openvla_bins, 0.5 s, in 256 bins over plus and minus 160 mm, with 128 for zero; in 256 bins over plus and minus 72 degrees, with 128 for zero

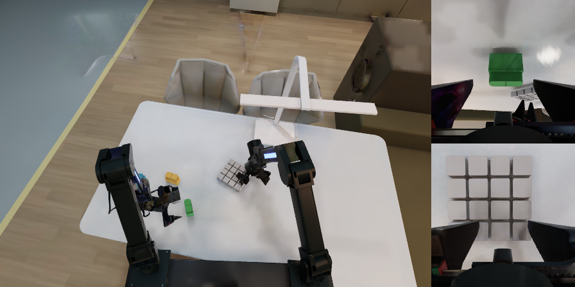R 133 139 1191, -27 39 88, 57 -67 47, 66. L -162 273 1065, 65 29 71, -24 -80 55, 84. Camera 1109, 0 -56 -83

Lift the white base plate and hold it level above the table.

126 128 134 128 128 128 199 134 131 135 128 128 128 255
